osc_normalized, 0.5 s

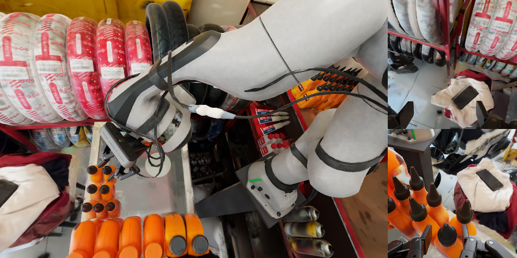R 254 53 277, -12 71 -70, 97 23 7, 47. L 347 548 569, 46 -2 -89, 1 -100 3, 90. Camera 57 6 876, 33 -40 -86, -46 -86 23

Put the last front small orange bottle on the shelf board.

[0.001, -0.002, 0.003, -0.003, 0.007, -0.009, 1.00, 0.000, 0.000, 0.000, 0.000, 0.000, 0.000, -1.00]
